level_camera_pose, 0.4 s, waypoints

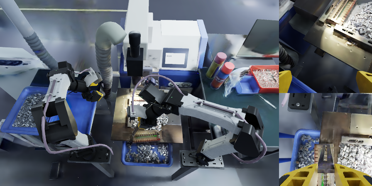R 3 696 301, -52 86 -5, -7 2 100, 19. L -217 703 489, 62 71 32, 46 -1 -89, 78. Camera 871, 0 83 55, 100 0 0
R501674325448586495493502600019 L446676372562571532546499411078

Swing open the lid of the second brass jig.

R490674327469595500499500600016
